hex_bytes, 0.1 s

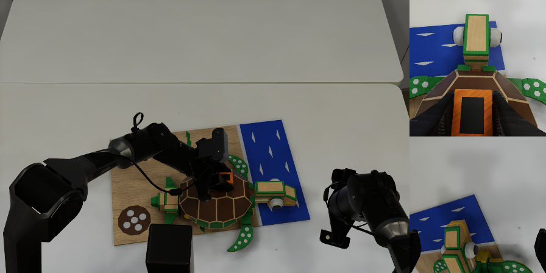R 260 917 461, -3 95 31, -26 29 -92, 96. L 49 956 557, 70 71 1, 2 0 -100, 28. Camera 1082, 0 82 58, 100 0 0

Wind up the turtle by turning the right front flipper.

7B77BB85585B7D07AC00680F7EA7C980E7F97E1FFF
